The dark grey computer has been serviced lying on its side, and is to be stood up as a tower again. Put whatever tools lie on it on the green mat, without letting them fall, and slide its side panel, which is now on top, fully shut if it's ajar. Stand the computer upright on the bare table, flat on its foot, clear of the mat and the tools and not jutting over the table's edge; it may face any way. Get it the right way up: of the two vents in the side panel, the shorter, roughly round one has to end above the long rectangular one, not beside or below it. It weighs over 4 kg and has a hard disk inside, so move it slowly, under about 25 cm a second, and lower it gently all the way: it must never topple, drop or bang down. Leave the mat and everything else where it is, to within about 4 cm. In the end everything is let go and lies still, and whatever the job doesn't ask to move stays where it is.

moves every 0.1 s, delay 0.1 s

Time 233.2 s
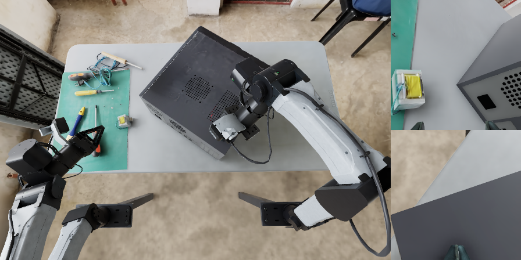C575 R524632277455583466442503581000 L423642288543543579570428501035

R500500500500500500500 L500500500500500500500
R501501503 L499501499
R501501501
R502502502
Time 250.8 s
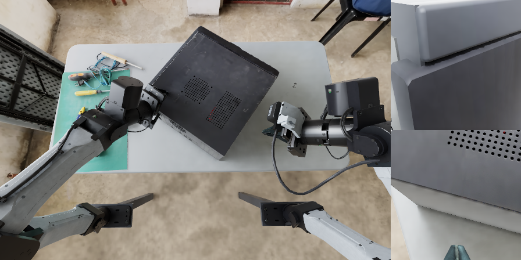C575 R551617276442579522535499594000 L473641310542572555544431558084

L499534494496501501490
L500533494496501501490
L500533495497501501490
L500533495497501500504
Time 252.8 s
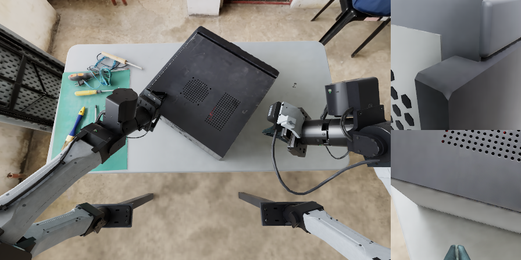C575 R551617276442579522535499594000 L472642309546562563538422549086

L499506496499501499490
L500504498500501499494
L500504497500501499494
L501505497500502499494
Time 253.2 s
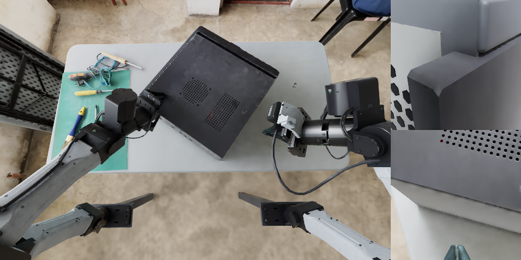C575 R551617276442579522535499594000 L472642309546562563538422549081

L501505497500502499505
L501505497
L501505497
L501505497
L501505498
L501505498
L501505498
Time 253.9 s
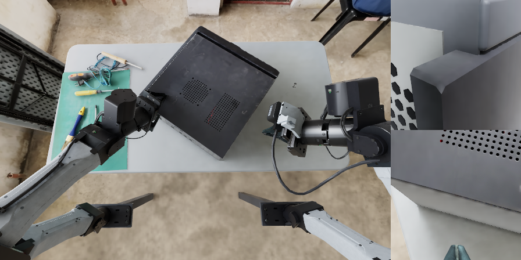C575 R551617276442579522535499594000 L472642309547562563538421549079

L501505498
L501505498
L501505498
L501505498
R502501515500502500540 L497501494
R505501530501504501540 L493496489
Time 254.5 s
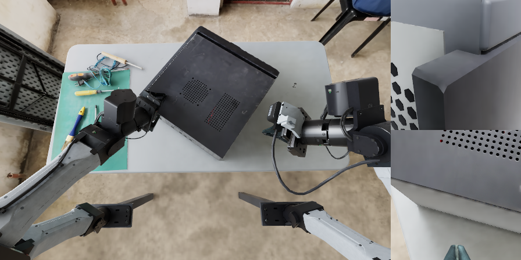C575 R551617276442579522535500594008 L472642309547561564537421549079

R507501544501505502526 L490492484
R507496551504505503500 L487490482500501500500
R505492552507504504500 L486488483501501499500
R504491550507504505500 L486486485503501498500
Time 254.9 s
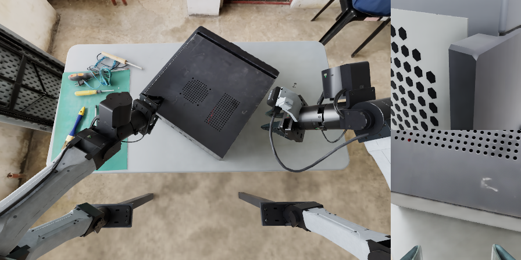C575 R554620286445580521540503591041 L470641306547561563537421549076

R503490550507504505500 L488487490506502495500
R503491551507504505500 L489489492509503493500
R503491552506504505500 L491488496512504491500
R504492552506504506500 L494484500515505490500
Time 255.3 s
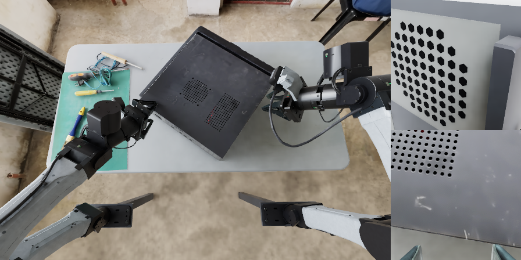C575 R557621302445579527546501589041 L465641301550558564534419547076

R505492552505505506500 L496480502518505488500
R505492551505505506500 L497479503519506488500
R504492551505505506500 L497477503520506487500
R504492550505505506500 L497476503520506487500
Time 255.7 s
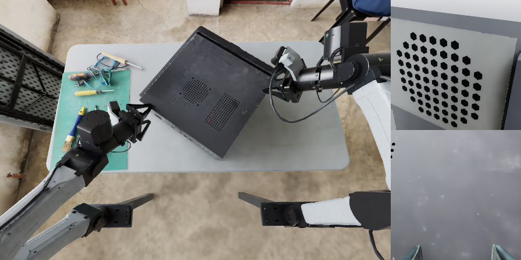C575 R559622317445577532550500586041 L462642301557546568526411538076

R504494550504506505500 L497475502521505487500
R504495550504506505500 L496474502522506487500
R503496551503506505500 L496473502522506486500
R502497546503505505500 L497473503521505486500
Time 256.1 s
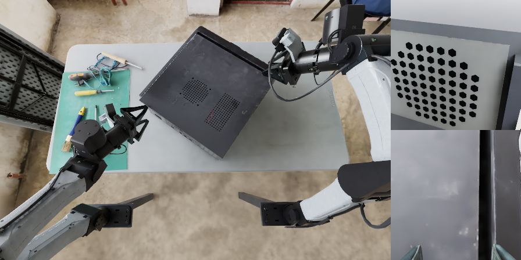C575 R561622330445575537555499584041 L459642300562532571519405526076

R496500539502504505500 L499474503520506486500
R490503529501503504500 L500472502520506487500
R486503524500502504500 L499472502519505488500
R490500518501502503500 L501472500516504491500
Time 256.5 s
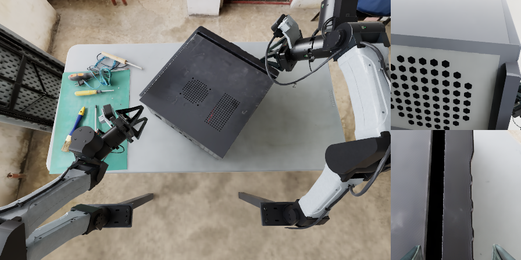C575 R561624344445573541559499581041 L456642301567515573508401513076

R486501514 L502473501514503494490
R486502511 L503476502511502495490
R486501513 L502482503508502497460
R487502514 L502487503505501497463
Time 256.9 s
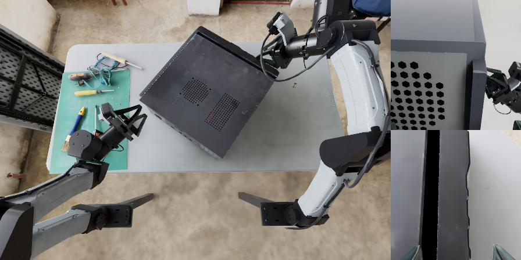C575 R558625346444572541560501580041 L457639301569504572503400503058

R489502514 L502488503505501498479
R490501514 L502488504505501498500
R491500514 L502488504505501498500
R491501514 L502487504505501498500
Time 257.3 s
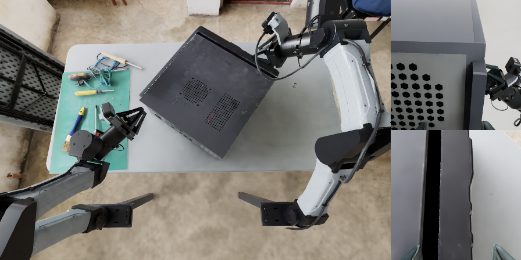C575 R555626348444572540559502580041 L457639302569503572502400503030

R493500512 L502486503505501498500
R495499511 L502486503505501498500
R496498509 L502486503505501498500
R497498508 L502487503504501498500
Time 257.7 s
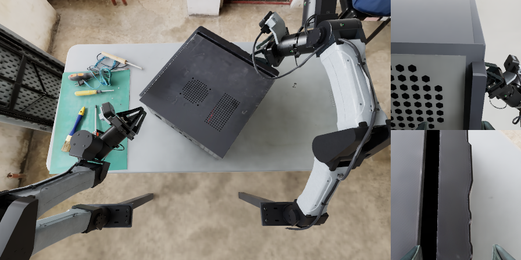C575 R554627349444572540560502580041 L457639302569502572501400502030

R496498508 L502488503504501498500
R496498508 L501491502503501499500
R497498507 L501496501
R498499505
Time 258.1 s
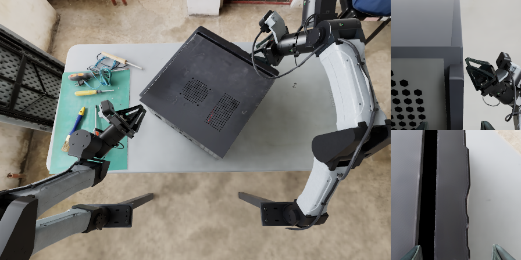C575 R553627350444572541560501580041 L457636302570499571500400498030

R500500503
hold
hold
hold
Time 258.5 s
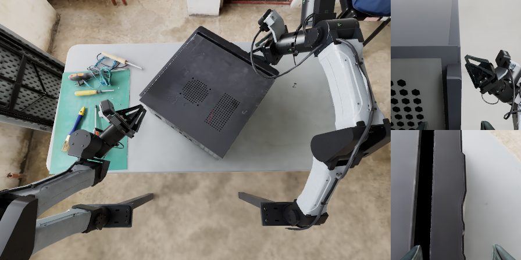C575 R553627351444571542560500580041 L457635302570498571500400498030

hold
R500503500499500499500 L502500503
R500507499 L505500506
R500510498498500498500 L507501508
R499513497497499497500 L508502509
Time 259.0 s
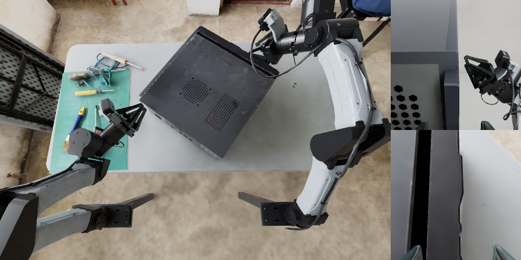C575 R553627351444571543560499580041 L458635304570498571500400498030

R499515496497499497500 L510502508
R499517496496499497500 L509501508
R500515495497499498500 L506500506
R500516495496499497500 L503501503
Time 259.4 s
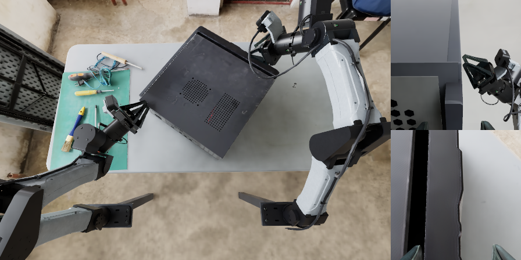C575 R553628352446572543561499580041 L460635306571498570500400498030

R500517495496499497500 L501501501
R500513495497499497500 L501502501
R499514495497499497500 L501502501
R500516495497499497500 L501502501
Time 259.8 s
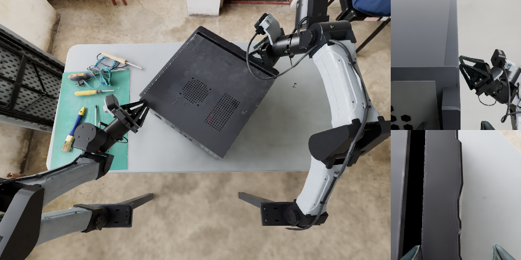C575 R553631352447574542561499579041 L461635307571498570500400497030

R499516495497499498500
R500513495497499498500
R500510495498499498500
R500510494497499498500
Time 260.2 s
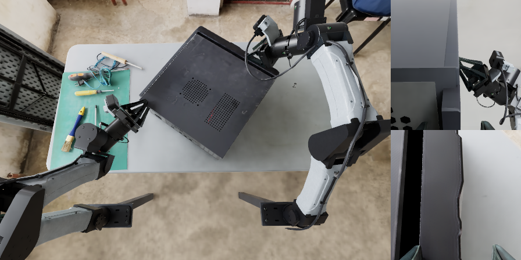C575 R553632352447574542561499579041 L461635307570498571500400497030

R501510494497499498500
R501510493497499498500
R501510493497499498500
R501510493496499498500
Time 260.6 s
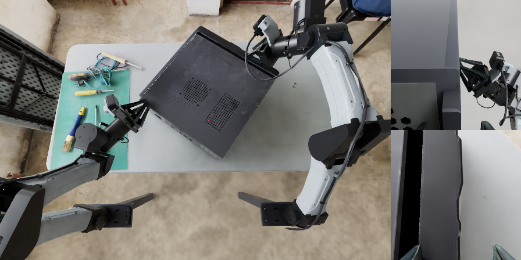C575 R553632352447574542561498579041 L461635307570498571500400498030

R501510493496499498500
R501510493496499498500
R501509494496500498500
R501509495496500499500
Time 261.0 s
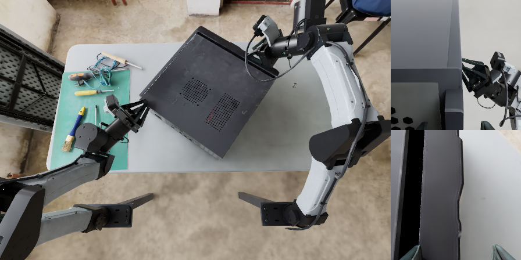C575 R553632352447573542560497580041 L461636307570498571500400498030

R500508494496500499500
R500508494496500499500
R500508495496500499500
R500508495495500499500
R500508494496500499500
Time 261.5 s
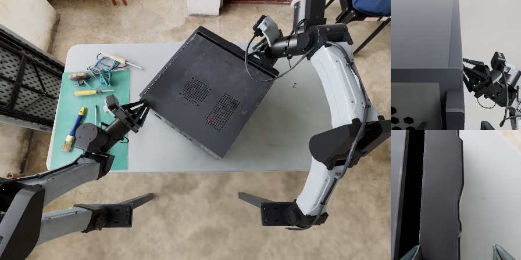C575 R553632352447573543560497580041 L461636307570499571500400498030

R500508494495500499500
R500508495496500499500
R500508495496500499500
R501508495496500499500
R500504495496500499500 L500500499500500500470
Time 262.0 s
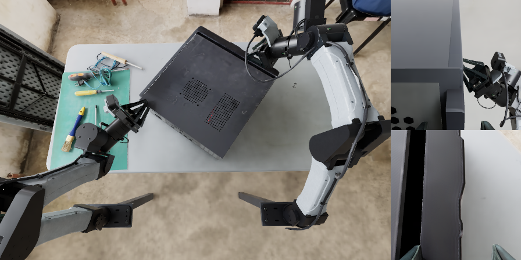C575 R552632352447574542560497580041 L461636307570499571500400498030

R500500495496500499500 L500500499500500500470
R500497495496500500500 L500500499500500500489
R500496498 L500502499499500500495
R498486504503500503500 L500502499499500500495
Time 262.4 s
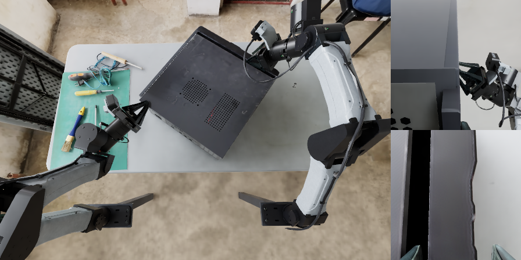C575 R553635349450578538560500580041 L461635307570498571500400497006

R497484504504500504500 L500501499499500500495
R496485504504500504500
R496487504504499504500
R495489504504499505500
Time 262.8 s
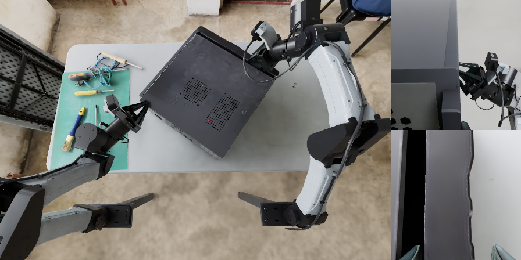C575 R554636349452579537560499580041 L461635307570498571500400497006

R495491504504499505500
R495491504504499505500
R493489502504499505500
R493488502503499505500
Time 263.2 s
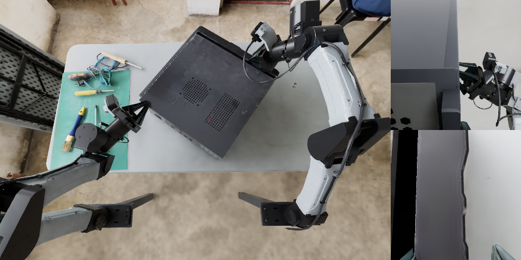C575 R554637350452579538560498580041 L461635307570498571500400497006

R493488502503499505500
R493488502502499505500
R493488502502499505500
R493488502502499505500
R493488502502500505500
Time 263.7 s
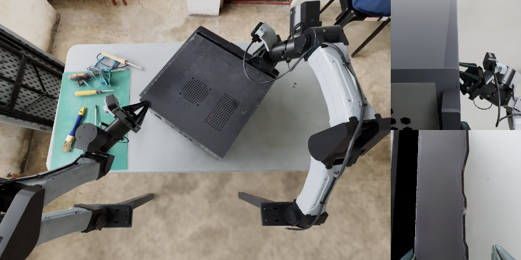C575 R554637350452579538560498580041 L461635307570498571500400497006

R493488502502499505500
R494488502502499505500
R494488502502499505500
R494489502503499504500
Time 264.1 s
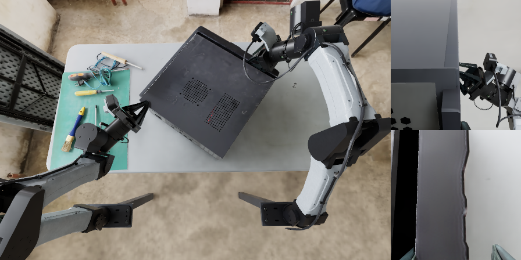C575 R554637350451579538560499580041 L461635307570498572500400498006

R495492501502499503500
R497493502502500502500
R497494501
R498495501
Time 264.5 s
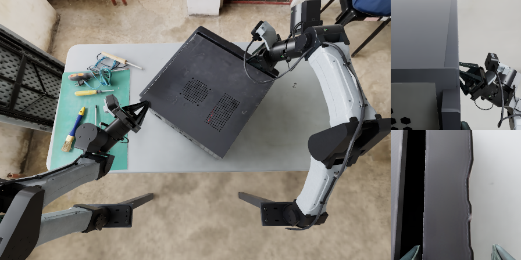C575 R553636350449577538560500580041 L461635307570498572500400498006

R499495501
R500496501
R500497501
R501497501
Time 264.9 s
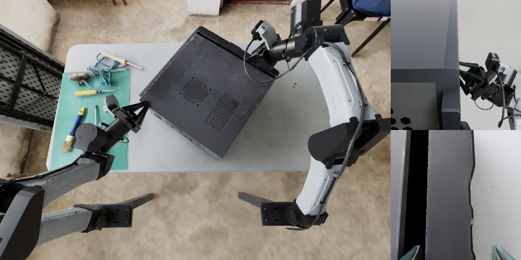C575 R553636350448577538560501580041 L461635307570498572500400498006

R501497501
R501497501
R502497500
R502498500
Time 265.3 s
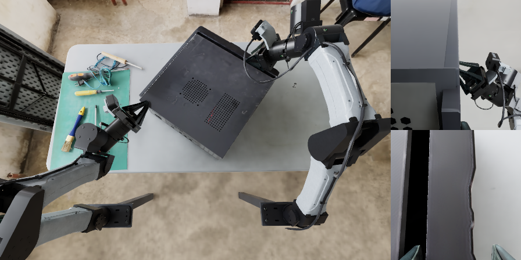C575 R552635350448576538560501580041 L461635307570498572500400498006

R502498500
R502498500
R502498500
R502498500
R503498501501500499460
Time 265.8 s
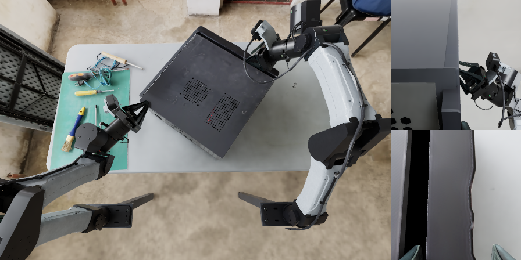C575 R552635350448576539560500580041 L461635307570498572500400498006

R504498502501500499460
R505498505502501499475
R505498505501500500475
R505498505501500500475
R505497505
R505497505
R505498505
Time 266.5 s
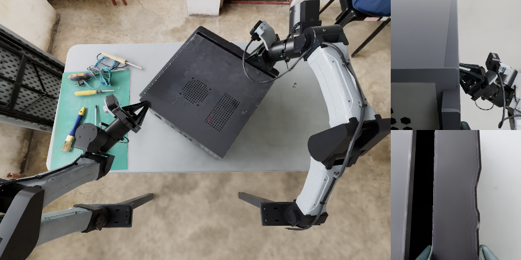C575 R552635350448577538560501580026 L461635307570498572500400498006

R505498504
R503497504
R501497503
R501498503
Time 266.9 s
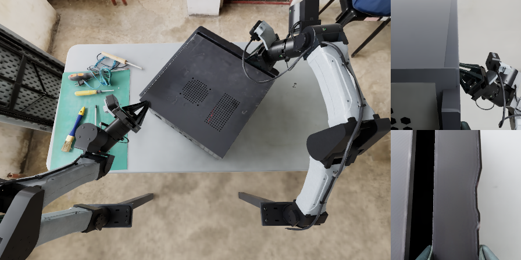C575 R552635350449577537559500581026 L461635307570498572500400498006

R501498503
R501498503
R501498503
R501498503
R501498503
R501498503
R501498503
R501498503
R504497506503501500490 L499502499
R506497509504502500490 L499503498
R509496511505503499490 L499504497499501500494
R512496514506504498490 L499505496
R515495517507505498490 L499506495
R518494519508505497490 L500507494498502500494
R519494520509506497490 L499507492498502501494
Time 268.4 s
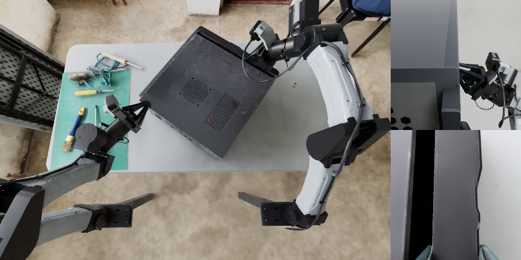C575 R552635350449578537559500581026 L461635307570498572500400497006

R520494522509506496490 L499507491497503501494
R520494522510506496490 L498508490497503501494
R520494522509507496490 L498507490498503501494
R520494522509507496490 L497507490498503500494
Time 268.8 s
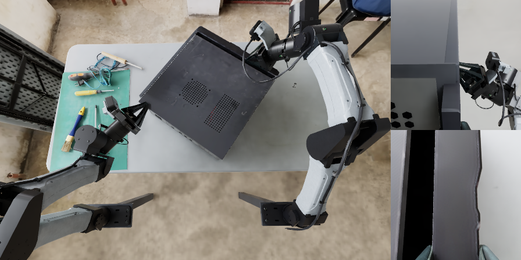C575 R552635350448577537559501581026 L460635306569498572500400498006

R521494522509507496490 L497507489498503500494
R521494522509507496490 L496507489498503500494
R521493522509507496490 L496507489498503501494
R521494522509507496490 L496507489497504501494
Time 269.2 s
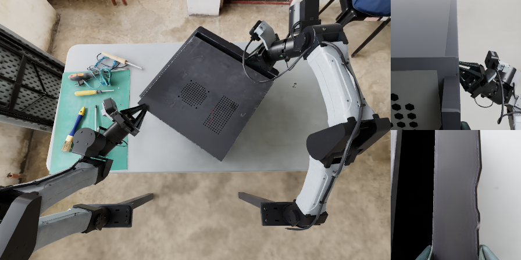C575 R552635350448577537559501581026 L459635304569498572500400497006

R521494522509507496490 L496507489498504501494
R521494522509507496490 L496507490498504500494
R521494522509507496490 L496507490498504500494
R521494522509507496490 L496507489498504500494
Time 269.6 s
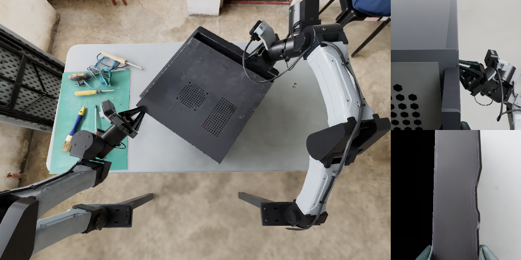C575 R552635350448577537559501581026 L458635302569498572500400497006

R521494522509507496490 L496507489497504501495
R521494522509507496490 L496507489497504501495
R521494522509507496490 L496507489497503501495
R521493522509507496490 L497507491498503500494
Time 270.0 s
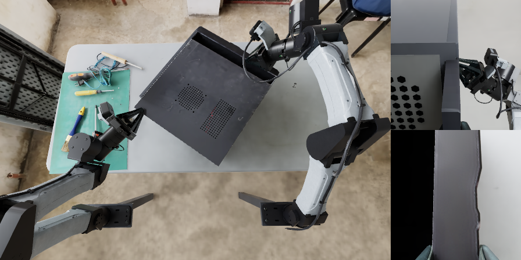C575 R552635350448577537559501581026 L457635301569498572500400498006

R521494522509507496490 L499507493498504500494
R517495518508506496490 L499505496498503500494
R513495515506505497490 L500504498498503500494
R512496513506504498490 L500504498499503500494
R510496511505504498490 L500503499
R508497509504503499490 L500503500
R506497507503503499490 L500502500
R505497506503502499490 L500502501499502500494
R503498504502502500490 L500501501
R501498503501501500490 L500500502
R501498503 L500500502
R501498503 L500501502
R501498503 L500501502
R501498503 L500500502
R501498503 L500500502
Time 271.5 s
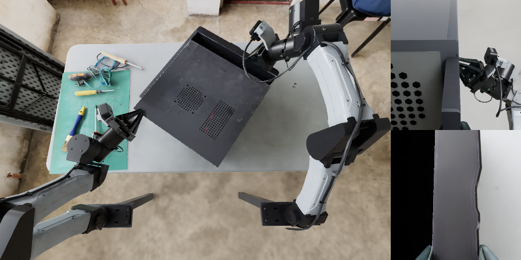C575 R552635350448577537559501581026 L457635300569498572500400498006

R501498503 L500501502
R501498503 L500500502
R501498503 L500500502
R501498503
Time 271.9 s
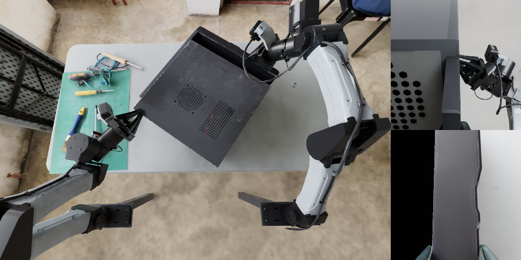C575 R552635350448577537559501581026 L457635300571499571500400498006

R501498503
R501498503
R501498503
R501498503
R501498502502501500514 L500500502501499500521
R501498502502501500513 L500500502501499500521
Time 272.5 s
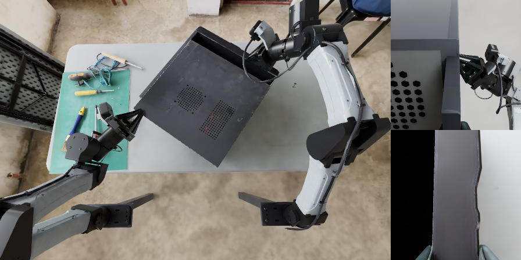C575 R552635350448577537558501581026 L457635300571499571500400499008

R501498502502501500512 L500499502502499500516
R500504496498501497500 L500491501505499501500
R500505496498501496500 L500491501506499501500
R501505496498501496500 L500492500505499501500
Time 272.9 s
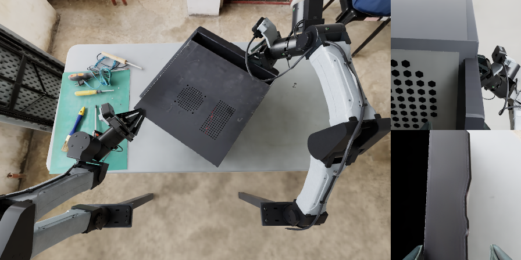C575 R552634351445574539558501581038 L457638300571501570499400503026

R501505496498501496500 L500492500505499501500
R501505496499501496500 L500492500505499501500
R501509496497501495500 L501492503505506500500
R501513496496501495500 L503492505505513500500
R500516495495500495500 L506493507504519500500
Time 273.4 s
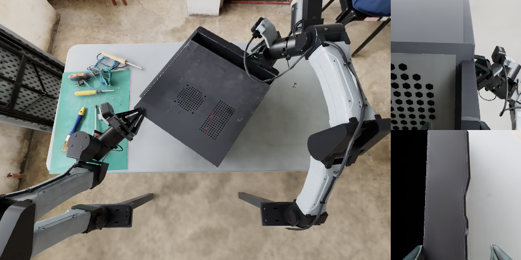C575 R552634351448575540559498581038 L457637301572501570500400501026

R500519495494500495500 L509496505502523500500
R500518495494500496500 L510497497502520500500
R501520495493499496500 L510500495501520500500
R501523495492499496500 L509502494500520500500
